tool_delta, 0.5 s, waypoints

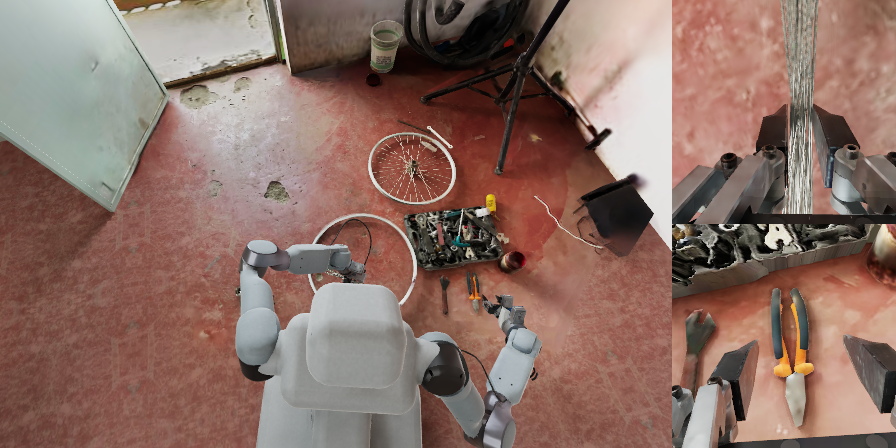R 667 1404 273, 4 73 68, 100 0 -6, 58. L 91 1512 362, 25 96 -11, -39 0 -92, 15. Camera 1557, 0 92 40, 100 0 0

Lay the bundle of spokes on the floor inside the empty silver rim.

R500500500500500500501 L496500512500500500485
